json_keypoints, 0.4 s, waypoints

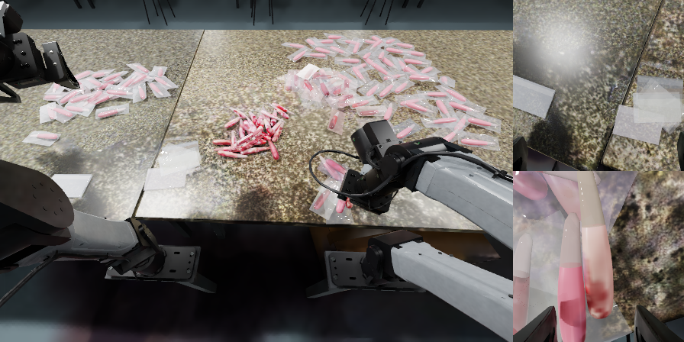R 158 -228 50, 20 -1 -98, -39 -92 -7, 50. L 233 406 314, 46 19 -87, 39 -92 1, 98. Camera -90 0 548, 55 3 -83, 4 -100 -2
{"right": {"points": [133.4, -226.7, 167.2, 171.4, -195.7, 52.2, 144.3, -260.5, 47.3]}, "left": {"points": [177.9, 383.3, 418.1, 256.2, 351.5, 314.5, 209.8, 460.1, 313.4]}}

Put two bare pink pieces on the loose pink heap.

{"right": {"points": [137.0, -226.1, 154.0, 176.3, -192.7, 40.3, 151.4, -257.0, 33.9]}, "left": {"points": [177.9, 383.3, 418.2, 256.2, 351.4, 314.5, 209.9, 460.1, 313.4]}}
